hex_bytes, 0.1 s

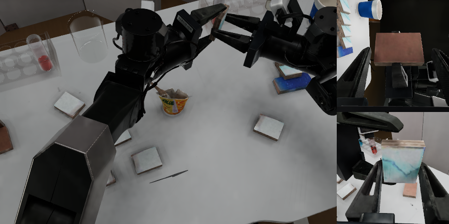R 102 532 438, -90 2 43, 43 13 89, 40. L 80 523 431, 76 15 63, 13 -99 8, 74. Camera 741, 0 90 44, 100 0 0

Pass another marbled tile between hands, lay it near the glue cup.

7F8801803800800800FFF7FD7F78038087FB7FBA73
